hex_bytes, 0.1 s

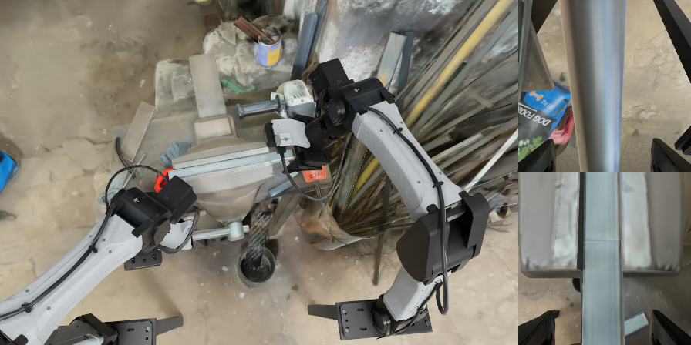R 82 717 292, -55 82 -13, -21 2 98, 59. L -224 775 115, -35 94 1, 18 8 -98, 59. Camera 885, 4 94 34, 100 -4 0

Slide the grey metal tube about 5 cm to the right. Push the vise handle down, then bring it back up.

7F98207FD7EB8047F195780080080080080080094B
